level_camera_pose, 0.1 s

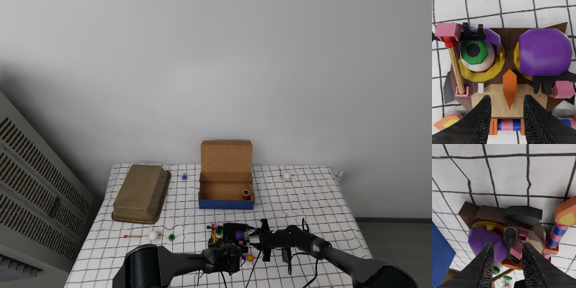R 153 856 278, -49 84 24, -5 24 -97, 24. L 48 857 262, 1 90 44, 100 1 -5, 27. Camera 936, 0 73 69, 100 0 0
R538714319451584524495524403024 L512714315501590544600501495027

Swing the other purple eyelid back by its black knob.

R539715319452584524493524403025 L514714316503590544600500494027
